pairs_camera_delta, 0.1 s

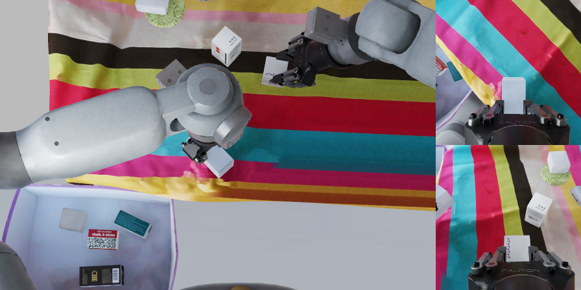R 100 -133 1216, -50 12 86, 19 -95 24, 34. L -14 13 1177, 0 25 97, 73 -66 17, 30. Camera 1222, 0 -25 -97

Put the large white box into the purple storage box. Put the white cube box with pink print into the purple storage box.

R: position x=+1 y=+2 z=+1 rotation rx=-0.2 ry=+0.0 rz=+0.0 grip=-34 | L: position x=+0 y=+0 z=+0 grip=-30
